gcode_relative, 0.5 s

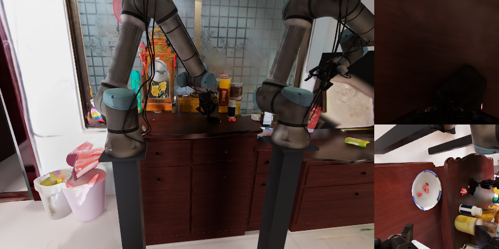R 322 -667 324, 15 73 -67, 15 65 74, 88. L 377 -77 133, 3 -22 -98, 15 -96 22, 9. Camera -715 199 445, 95 -13 -30, -13 -99 1

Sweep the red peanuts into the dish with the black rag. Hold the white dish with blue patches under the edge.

T2 G91 G1 X4.9 Y-29.6 Z0.1 A-0.7 B-0.1 C-5.4 S0.1
